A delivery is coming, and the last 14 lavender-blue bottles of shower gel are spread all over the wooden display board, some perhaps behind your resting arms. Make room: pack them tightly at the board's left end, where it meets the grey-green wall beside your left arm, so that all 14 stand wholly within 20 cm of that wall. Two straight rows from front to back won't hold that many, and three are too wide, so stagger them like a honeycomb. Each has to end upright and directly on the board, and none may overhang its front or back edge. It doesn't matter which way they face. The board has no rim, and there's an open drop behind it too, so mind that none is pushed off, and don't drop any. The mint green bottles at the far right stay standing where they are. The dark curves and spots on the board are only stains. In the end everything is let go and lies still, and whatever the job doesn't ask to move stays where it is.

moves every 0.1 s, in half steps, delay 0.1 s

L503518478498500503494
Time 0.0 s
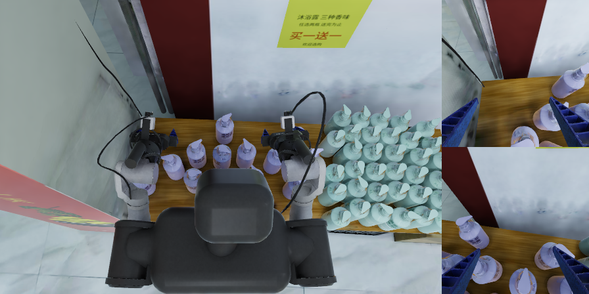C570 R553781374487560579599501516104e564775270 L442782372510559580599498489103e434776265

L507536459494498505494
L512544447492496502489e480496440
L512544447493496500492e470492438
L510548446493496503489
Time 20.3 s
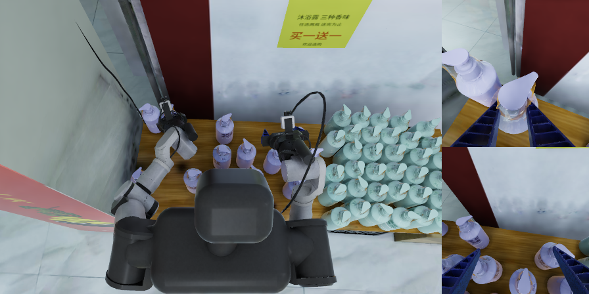C570 R553781374487560579599501516104e564775270 L443822406472562573594500535034e431764300

hold
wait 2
L493502510
L488504518
L484506516
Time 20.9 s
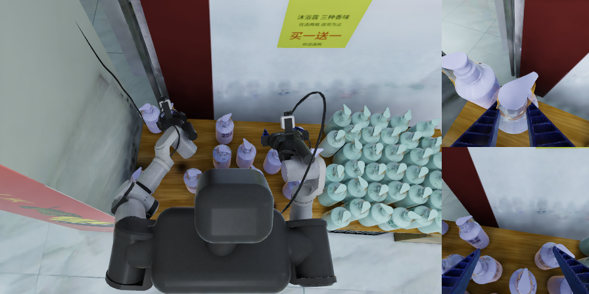C570 R553781374487560579599501516104e564775270 L442822408473562574594499535034e431763301

L489506509
L491506506
L493506507
L493508507
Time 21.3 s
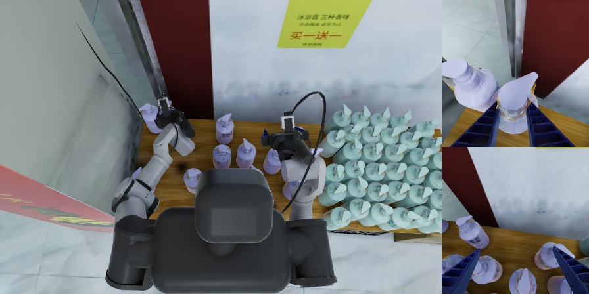C570 R553781374487560579599501516104e564775270 L440822410472562574594500535034e431762302

L492508509
L495506504
L497506501
L497510501
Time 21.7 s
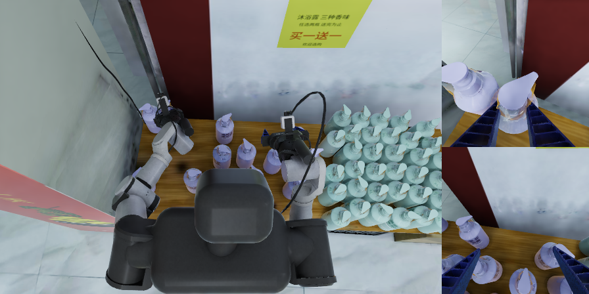C570 R553781374487560579599501516104e564775270 L439823412472562574594500535034e432761304

L500508500e497492508
L501504498e495494507
hold
L495504497
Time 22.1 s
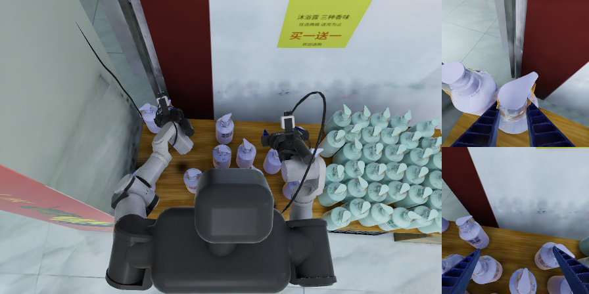C570 R553781374487560579599501516104e564775270 L439824412473562574594499535034e431760304

L497504498
L498504496
L499504497
hold
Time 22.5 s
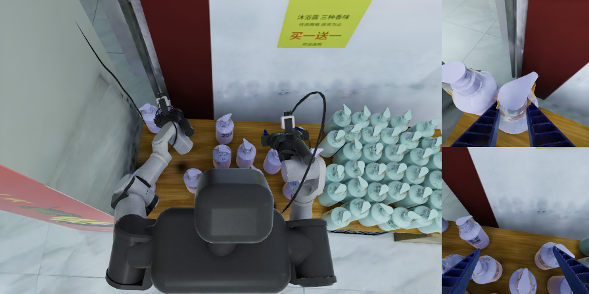C570 R553781374487560579599501516104e564775270 L439824412472562574594500535034e431760304

hold
L500502500500500500520
L500502500500500500520
L501500498500500500517
L497508493
L496508495
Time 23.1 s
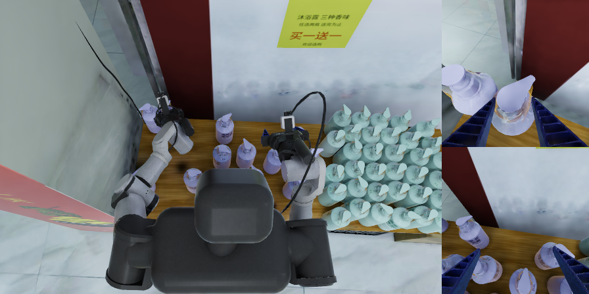C570 R553781374487560579599501516104e564775270 L439823413473561574594500535053e431760305

L498506496
hold
L509484477
L516464455
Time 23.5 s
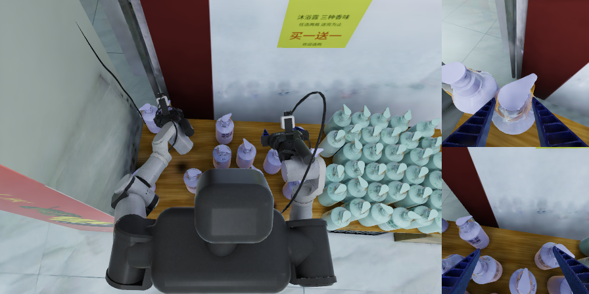C570 R553781374487560579599501516104e564775270 L439823410472562573593500536054e430761303

L521438449500498500500
L521422449500494500500
L508440447503494499500
L491468443503492499500
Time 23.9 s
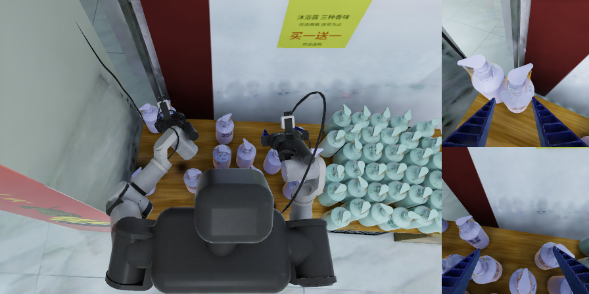C570 R553781374487560579599501516104e564775270 L442811400469562572592501539054e426763298

L479490435500490500500
L484494438501490498500
L483500437500490500500
L483500437500492500500
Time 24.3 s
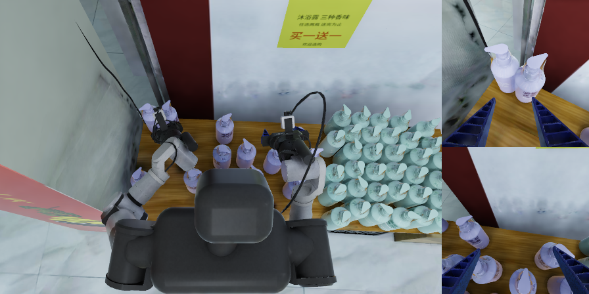C570 R553781374487560579599501516104e564775270 L438809387464562570589500546054e422767290

L483500437500492500500
L481502436500490500500e498518450
L483502437500490500505e502518448
L482502434498490499505
